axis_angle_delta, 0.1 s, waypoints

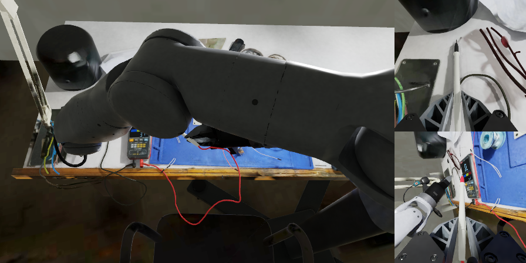R 238 384 132, 29 82 -49, -30 -40 -86, 10. L 401 649 18, 56 20 -81, -3 -97 -26, 11. Camera -69 440 762, 45 -11 -89, -23 -97 0

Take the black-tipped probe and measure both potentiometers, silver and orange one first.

right position: 0.1 0.1 0.1; rotation: -0.91 0.17 0.39 0.4; gripper: 0.0
left position: 0.0 -0.1 0.0; rotation: 0.28 0.58 -0.77 0.2; gripper: 2.1
